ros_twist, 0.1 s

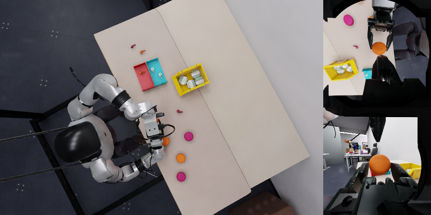R 259 -36 141, 26 94 22, 97 -26 0, 49. L 258 -21 204, -1 -21 -98, -99 16 -3, 0. Camera 290 -60 1077, 3 8 -100, 92 -40 0

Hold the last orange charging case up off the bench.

right_twist: {linear: {x: 0.003, y: 0.018, z: 0.031}, angular: {x: 0.04, y: -0.10, z: 0.17}}
right_gripper: {position: 0.006}
left_twist: {linear: {x: 0.000, y: 0.000, z: 0.000}, angular: {x: 0.00, y: 0.00, z: 0.00}}
left_gripper: {position: 0.000}
